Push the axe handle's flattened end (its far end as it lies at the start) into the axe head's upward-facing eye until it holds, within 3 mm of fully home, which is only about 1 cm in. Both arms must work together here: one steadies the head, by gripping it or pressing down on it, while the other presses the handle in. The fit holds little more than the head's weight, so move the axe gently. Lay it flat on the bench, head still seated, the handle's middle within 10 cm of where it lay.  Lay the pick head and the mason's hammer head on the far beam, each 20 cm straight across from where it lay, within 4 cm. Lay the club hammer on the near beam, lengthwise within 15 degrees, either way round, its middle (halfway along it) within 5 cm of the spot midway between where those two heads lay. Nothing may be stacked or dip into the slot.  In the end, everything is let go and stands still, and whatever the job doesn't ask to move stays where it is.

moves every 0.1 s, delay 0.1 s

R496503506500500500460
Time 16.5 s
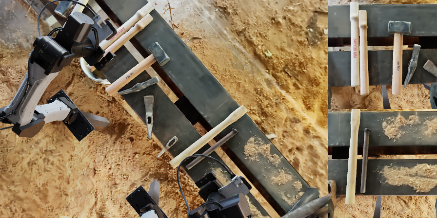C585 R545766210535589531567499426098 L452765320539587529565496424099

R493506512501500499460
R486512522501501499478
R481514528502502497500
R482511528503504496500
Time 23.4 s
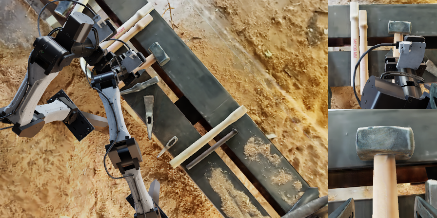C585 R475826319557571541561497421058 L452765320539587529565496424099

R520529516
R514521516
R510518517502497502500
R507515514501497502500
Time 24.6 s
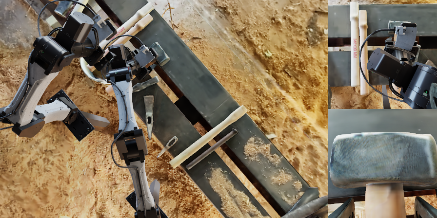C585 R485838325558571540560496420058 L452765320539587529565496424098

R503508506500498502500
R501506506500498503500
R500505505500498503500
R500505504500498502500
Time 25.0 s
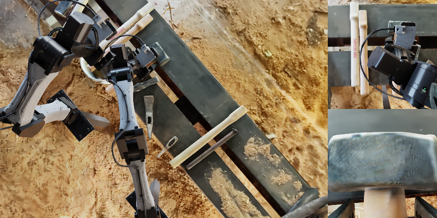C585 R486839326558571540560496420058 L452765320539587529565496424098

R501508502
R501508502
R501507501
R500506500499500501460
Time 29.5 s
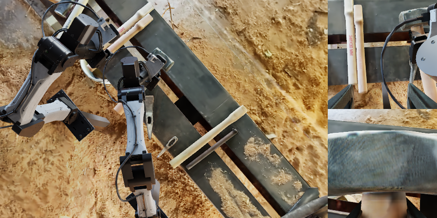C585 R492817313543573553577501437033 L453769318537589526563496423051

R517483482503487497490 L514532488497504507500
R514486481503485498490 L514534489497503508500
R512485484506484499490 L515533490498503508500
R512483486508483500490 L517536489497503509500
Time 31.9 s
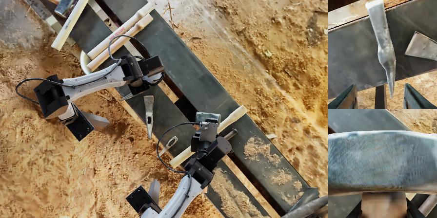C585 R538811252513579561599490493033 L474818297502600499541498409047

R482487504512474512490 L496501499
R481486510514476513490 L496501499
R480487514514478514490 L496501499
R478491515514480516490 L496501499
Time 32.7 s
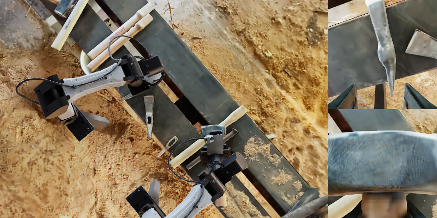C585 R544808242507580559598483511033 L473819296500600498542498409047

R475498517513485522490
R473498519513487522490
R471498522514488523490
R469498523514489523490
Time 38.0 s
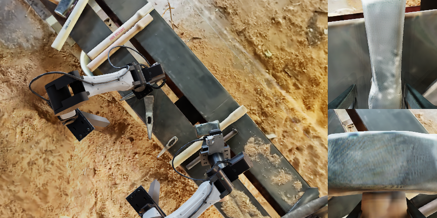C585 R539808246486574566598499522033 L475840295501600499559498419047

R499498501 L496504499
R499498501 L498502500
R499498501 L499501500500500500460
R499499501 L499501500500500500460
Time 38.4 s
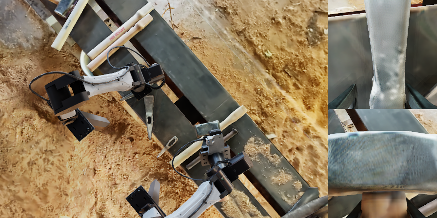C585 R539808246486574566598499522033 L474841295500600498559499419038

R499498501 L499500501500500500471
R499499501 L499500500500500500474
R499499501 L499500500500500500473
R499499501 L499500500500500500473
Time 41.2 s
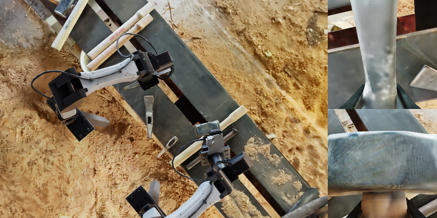C585 R539808246486574566598499522033 L482827303499600498549499413027

R498499501 L537490534502519497490
R499499501 L539488536502519495490
R499499501 L539489536502519496490
R498499501 L537490536502519496490
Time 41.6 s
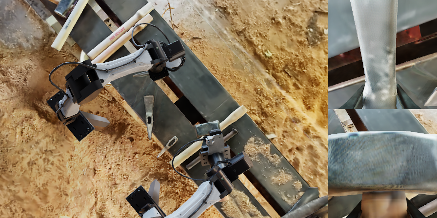C585 R539808246486574566598499522033 L492829312499600498535499406027

R498499501 L536494534501518497490
R499499501 L533498532501518497490
R499498501 L526498526501515498490
R499498501 L519502520500511499490
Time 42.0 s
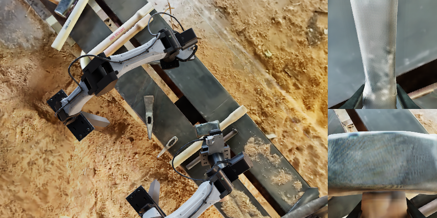C585 R539808246486574566598499522033 L503832323500600499519499402027

R498499501 L513504514500507499490
R499499501 L512504512500505499490
R498499501 L510502511500503498490
R499499501 L511499511501502497490
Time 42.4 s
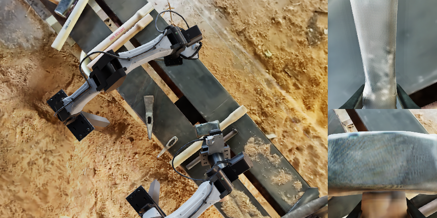C585 R539808246486574566598499522033 L506838326496600497512498401027

R498499501 L510496510501502496490
R499499501 L510495509501501496490
R498499501 L511495509501501495490
R499499501 L511496509502501495490
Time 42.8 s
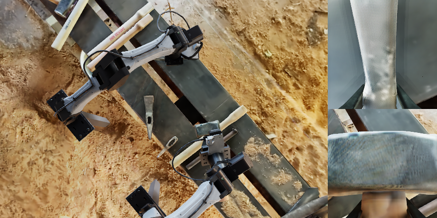C585 R539808246486574566598498522033 L506841326494600497511497401027

R499499501 L510493509502501495490
R499498501 L510495509502500495490
R498499501 L510497509502500495490
R498498501 L510497509502500495490
R498499501 L510497509502500495490
R499498501 L509497508501500495490
R499498501 L509497508501500495490
R499498501 L509497508501500495490
R499498501 L509497508502500495490
R498498501 L509497508502500496490
R499498501 L508497507502500496490
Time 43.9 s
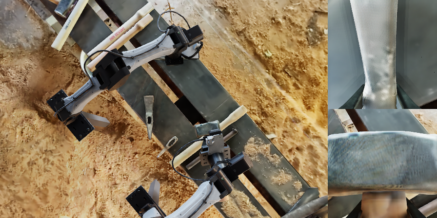C585 R539808246486574566597498522033 L506841327496600497511498401027

R498498501 L505497504501500498530
R499498501 L502497500500501499530
R498498501 L501497498500501500526
R499498501 L498500497
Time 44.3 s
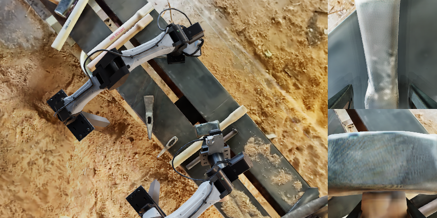C585 R539808246486574566597498522033 L509841330500600500511500401055

R498498501 L497501496
R499498501 L497501496
R498498501 L497501496
R499499501 L497501496
R499499501 L497501497
R499499501 L498501498
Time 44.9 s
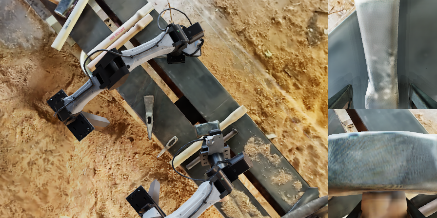C585 R539808246486573566597498522033 L509841330500600499511499401056

R498499501 L498501498
R498499501
R499499501
R499499501
R498499501
R498499501
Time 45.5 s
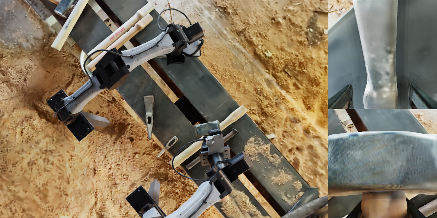C585 R539808246486573566597498522033 L508841329499600499511499401056

R499499501
R499499501
R499499501
R498499501
R498499501 L501494501
R498499501 L501489501
R499499501 L501473501501500497500
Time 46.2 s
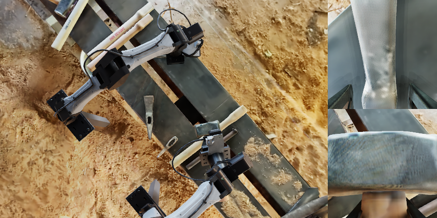C585 R539808246486573566597498522033 L508841329498600498511499401056

R499499501 L503457502503500494500
R499499501 L503444499504498492500
R498499501 L504431497505496490500
R498499501 L501437489505490491500
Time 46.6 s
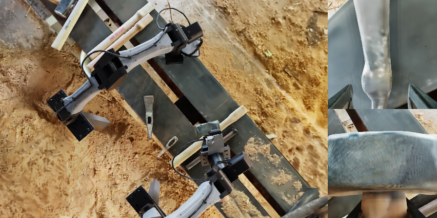C585 R539808246486573566597498522033 L507835328499600499511499401056

R499499501 L497451481503484493500
R499499501 L492472470500479497500
R499499501 L489487465497475500500
R498499501 L490493466497472500500
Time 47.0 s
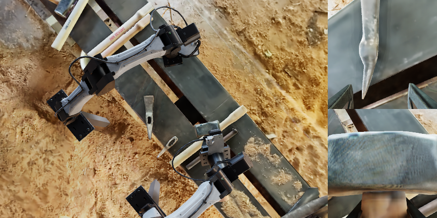C585 R539808246486573566597498522033 L504822320502600501526500403056

R498499501 L492492468498470499500
R499499501 L493488469499470498500
R499499501 L495486468499469497500
R499499501 L495486468498469497500
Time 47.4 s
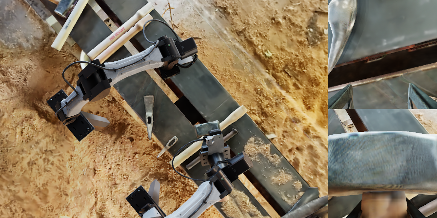C585 R539808246486573566597498522033 L499823311497600498547500412056

R498499501 L494488467498469497500
R498499502 L494490467498469497500
R498499501 L493490466497469498500
L494490466497469498500
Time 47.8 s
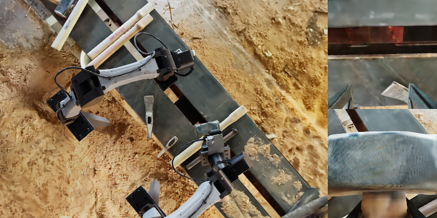C585 R539808246486573566597498522033 L495822300496600495568499427056

R499499501 L494491467497469498500
R499499501 L493491466497469498500
R499499501 L493491466497469498500
R499499501 L493491466497468499500
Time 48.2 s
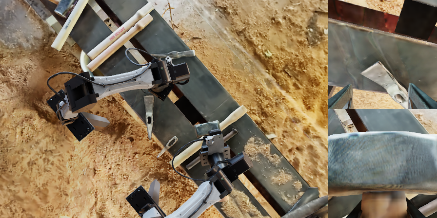C585 R539808246486573566597498522033 L491821289495599491585499448056

R499499501 L493492466497468499500
R499499501 L494493467497469499500
R499499501 L494493469497472499500
R499499501 L497493476498476499500
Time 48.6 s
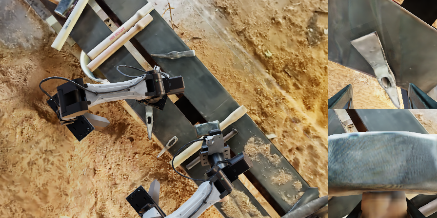C585 R539808246486573566597498522033 L487820278496599487596500472056

R498499501 L498493480498479498500
R498499501 L499494484498482498500
R498499501 L499494486498485498500
R499499501 L500494487498487498500
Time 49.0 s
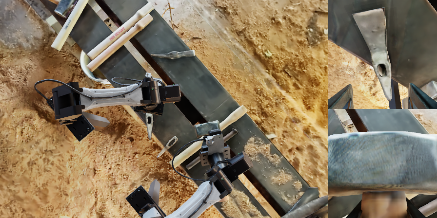C585 R539808246486573566597498522033 L485820272498599485599501489056

R499499501 L500494489499489498500
R499499501 L500495491499491499500
R499499501 L500494491499492498500
R499499501 L500494491499492498500
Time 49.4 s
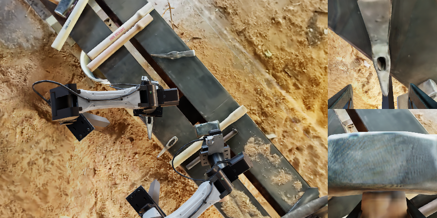C585 R539808246486573566597498522033 L485820269498599484600501498056

R498499501 L499494491499492498500
R498499501 L501494493499494498500
R498499501 L502495495499496498500
R499499501 L502495497500497498500
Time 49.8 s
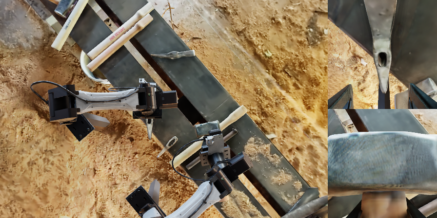C585 R539808246486573566597498522033 L484820267499599483600501503056

R499499501 L502495497
R499499501 L501495498
R499499501 L501495498
R498499501 L501496499
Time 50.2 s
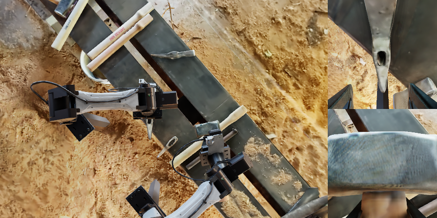C585 R539808246486573566597498522033 L484819267500599483600501505056

R498499501 L501497499
R499499501
R499499501
R498499501
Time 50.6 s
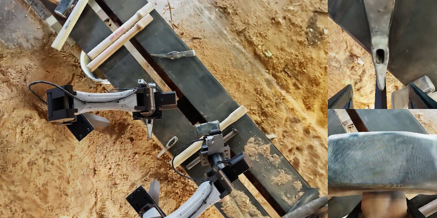C585 R539808246486573566597498522033 L484819267501599483600500506056

R498499501
R499499501
R499499501 L500506499
R499499501 L500512497
R498499501 L500526494
R499499501 L501534492
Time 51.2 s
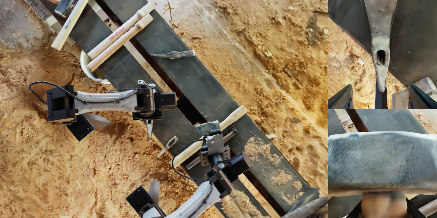C585 R539808246486573566597498522033 L484821266501599483600500505056

R498499501 L503529494
R499499501 L506528495
R499499501 L508527496
R499499501 L505530496
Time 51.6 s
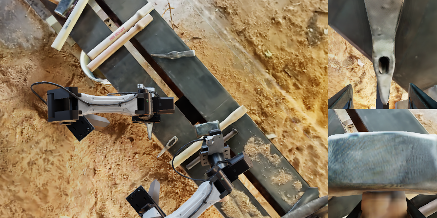C585 R539808246486573566597498522033 L484829264502599483600499505056

R499499501 L504526497
R498499502 L504522498
R498499501 L504518498
R499499501 L502518498
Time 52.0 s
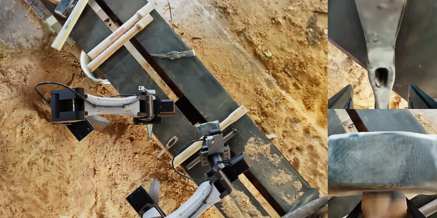C585 R539808246486573566597498522033 L484834263503599483600498505056

L500518498
R499499501 L500517499
R498499501 L500517499
R499499501 L500517499
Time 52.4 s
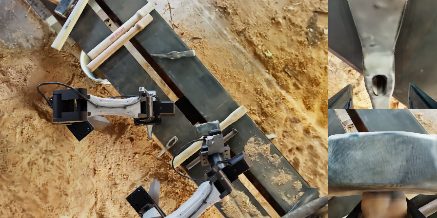C585 R539808246486573566597498522033 L485837262503599483600497505056

R499499501 L499515499
R499498501 L498512499
R498498501 L498509500
R499499501 L498508500
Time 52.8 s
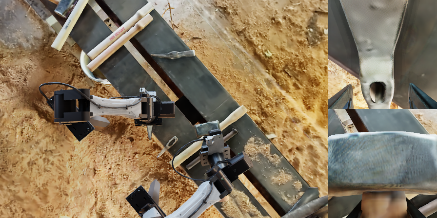C585 R539808246486573566597498522033 L485839262504599483600497505056

R499499501 L497508500500500503500
R499498501 L497508500500500503500
R498499501 L498507500
R498499501 L498505500
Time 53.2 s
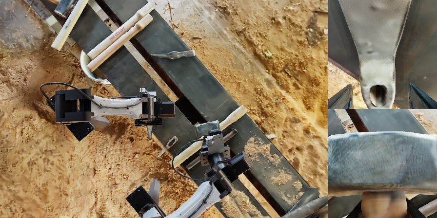C585 R539808246486573566597498522033 L485840262502599483600498505056

R499498501 L499502500500500501460
R499499501 L500500500500500500460
R499498501 L500500500500500500461
R498499501 L500500500500500500470
